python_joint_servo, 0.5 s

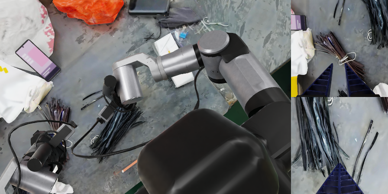R joints -61 -27 73 -82 -58 63 -128, 351 -4 48, 3 25 -97, 96 27 10, 1. L joints -41 78 -62 -119 51 47 107, 358 236 135, 33 -23 -91, -94 -17 -30, 29. Camera 145 20 1173, 14 -10 -99, -60 -80 0
right.servo_j([-1.073, -0.478, 1.275, -1.425, -1.021, 1.105, -2.227])
right.gripper.move(0.001)
left.servo_j([-0.722, 1.359, -1.083, -2.080, 0.889, 0.815, 1.872])
left.gripper.move(0.029)

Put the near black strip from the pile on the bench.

right.servo_j([-1.065, -0.518, 1.227, -1.311, -1.008, 1.019, -2.233])
right.gripper.move(0.000)
left.gripper.move(0.030)
